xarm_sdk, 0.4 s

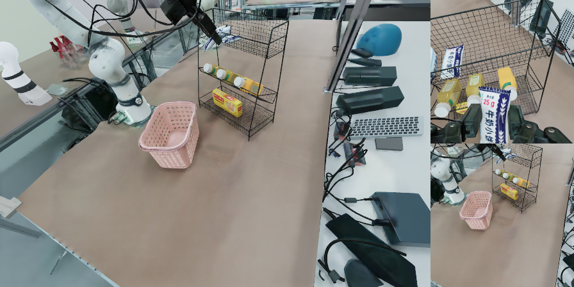R 534 53 432, 31 47 -83, 79 -62 -5, 34. Camera 845 -544 655, -36 56 -75, 90 42 -12
arm.set_servo_cartesian([534.1, 53.1, 432.3, -176.3, -34.2, 49.8])
arm.set_gripper_position(455)

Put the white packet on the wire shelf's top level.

arm.set_servo_cartesian([583.9, 115.2, 466.3, -177.9, -38.8, 59.6])
arm.set_gripper_position(2)
